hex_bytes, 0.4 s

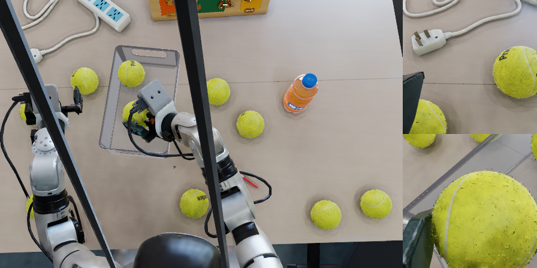R -141 825 262, -75 55 37, 62 37 69, 62. L -322 821 315, -17 44 88, 98 12 13, 82. Camera 932, 0 97 26, 100 0 0

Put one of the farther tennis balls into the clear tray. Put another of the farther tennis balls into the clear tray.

6CC79A99278C7068E177E69958A77B833705744000
